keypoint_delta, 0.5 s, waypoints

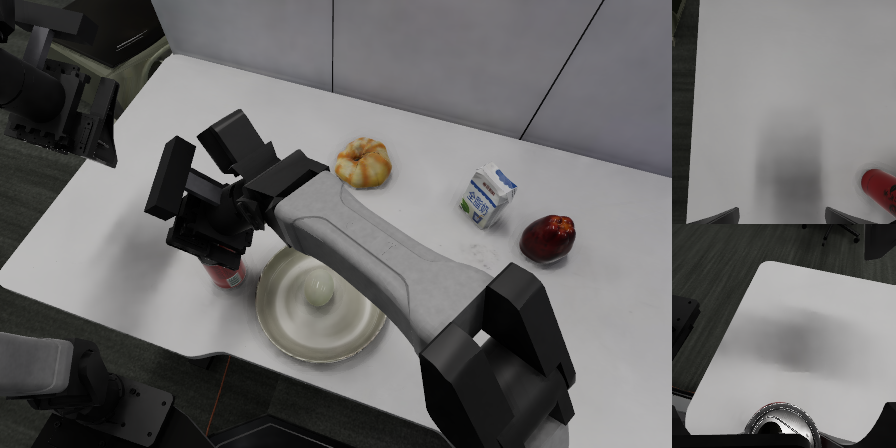R -177 554 273, -75 66 6, 7 -1 100, 55. L -342 466 364, 13 91 39, 95 0 -30, 74. Camera 669, 0 88 48, 100 0 0

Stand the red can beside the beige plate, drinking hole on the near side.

R508496496501502482505502519 L501500499498501503498499502
